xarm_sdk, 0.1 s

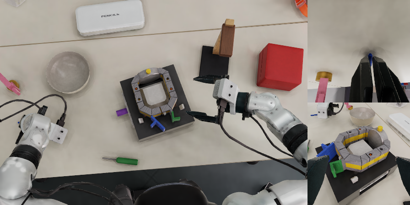R 290 -102 152, 33 89 -32, 93 -36 -1, 82. L 298 357 13, 21 45 -87, -90 43 0, 5. Camera 93 22 938, 24 -3 -97, -12 -99 0
right.set_servo_cartesian([289.9, -102.3, 151.6, -178.3, -71.4, 67.5])
right.set_gripper_position(846)
left.set_servo_cartesian([297.7, 357.1, 13.0, 179.8, 30.1, -115.3])
left.set_gripper_position(48)

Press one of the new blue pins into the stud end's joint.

right.set_servo_cartesian([290.0, -102.4, 151.4, -178.4, -71.3, 67.6])
right.set_gripper_position(850)
left.set_servo_cartesian([297.8, 357.4, 13.0, 179.8, 30.1, -115.2])
left.set_gripper_position(0)
